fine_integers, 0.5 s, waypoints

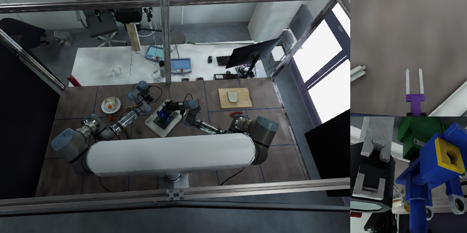R 554 50 235, 19 85 -50, -98 22 0, 23. L 673 205 136, 0 0 -100, 9 -100 0, 13. Camera -192 -6 1651, 42 -3 -91, -7 -100 0
55398,5029,23550,-13754,17125,7921,2272,67275,20478,13597,31372,1406,55,1318

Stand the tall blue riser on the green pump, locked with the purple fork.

55418,5118,23079,-13774,17087,7940,25,67291,20491,13608,31372,1402,49,7
